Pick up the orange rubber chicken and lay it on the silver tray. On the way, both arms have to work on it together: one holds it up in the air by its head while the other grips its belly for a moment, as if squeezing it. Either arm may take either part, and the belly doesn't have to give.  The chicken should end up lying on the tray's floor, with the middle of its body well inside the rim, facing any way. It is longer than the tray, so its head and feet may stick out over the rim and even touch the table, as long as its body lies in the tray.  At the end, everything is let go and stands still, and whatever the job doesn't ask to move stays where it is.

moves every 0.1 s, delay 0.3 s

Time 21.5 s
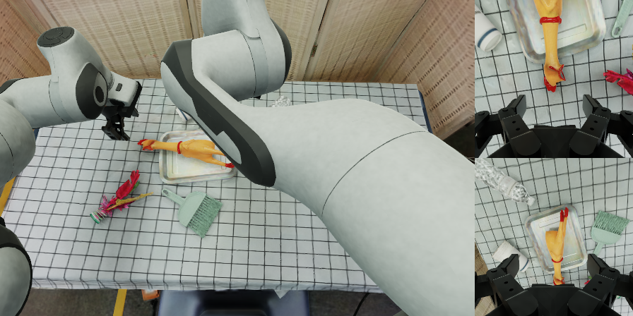C566 R489645347489599502479500402085e542563236 L420682355507600499481500402072e423567249

done
